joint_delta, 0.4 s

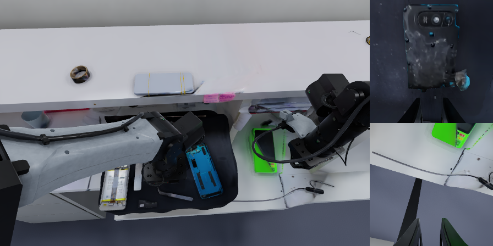R joints -1 84 58 -64 0 -20, 238 -314 101, 0 0 -100, 33 -95 0, 19. L joints -50 117 79 -51 -1 -52, 240 24 22, 1 0 -100, 3 -100 0, 19. Camera 55 -1 570, 56 -6 -83, -6 -100 3

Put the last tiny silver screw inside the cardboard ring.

R500500500500500500499 L500503510501505498501
